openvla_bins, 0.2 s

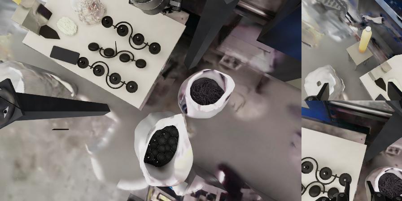R 26 -268 478, 19 -28 94, 96 24 -13, 28. L -852 -305 254, -13 -36 93, 87 -49 -7, 88. Camera 861, -9 -7 -99

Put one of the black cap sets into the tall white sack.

108 129 175 111 120 151 82 128 128 128 128 128 128 255
